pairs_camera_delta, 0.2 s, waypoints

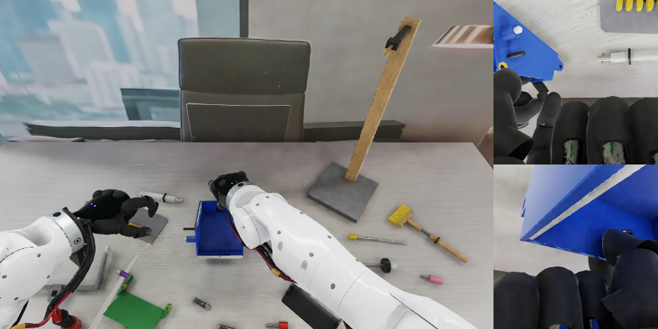R -77 97 781, -50 59 63, -3 72 -69, 1, tips -8 -144 184, -2 -147 182, -19 -117 104, -9 -115 99, 5 -116 88. L -214 127 659, 70 48 52, -1 -73 68, 28, tips -20 137 200, -14 167 193, -13 122 113, 1 121 103, 13 122 90. Camera 695, 0 -69 -73

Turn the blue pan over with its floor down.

R: position x=-1 y=+4 z=+5 rotation rx=+0.0 ry=+0.0 rz=+0.1 grip=-1 thumb thumb_x=-1 thumb_y=+0 thumb_z=+0 index index_x=+0 index_y=+0 index_z=+0 | L: position x=+0 y=+0 z=+0 rotation rx=-0.1 ry=+0.0 rz=+0.0 grip=+3
